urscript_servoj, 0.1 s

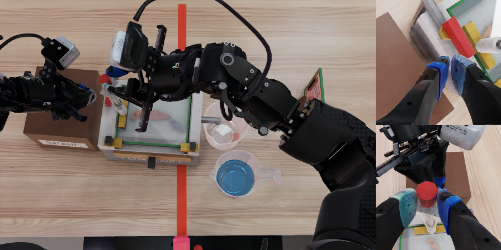R joints 52 23 -62 90 57 24 -39, 309 110 274, 15 86 -49, 98 -17 0, 18. L joints -30 -49 34 79 -74 -29 58, 328 162 161, 27 -58 -77, -62 -72 33, 4. Camera 44 -13 896, 29 0 -96, -1 -100 0
servoj([0.9160, 0.4041, -1.0809, 1.5700, 1.0006, 0.4222, -0.6793]) # right
rq_move(207) # right
servoj([-0.5156, -0.8576, 0.5963, 1.3776, -1.2846, -0.5111, 1.0047]) # left
rq_move(245) # left

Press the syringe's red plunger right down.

servoj([0.9245, 0.4019, -1.0812, 1.5771, 1.0086, 0.4098, -0.7045]) # right
rq_move(255) # right
servoj([-0.3920, -0.9436, 0.5351, 1.4909, -1.3240, -0.4903, 0.9058]) # left
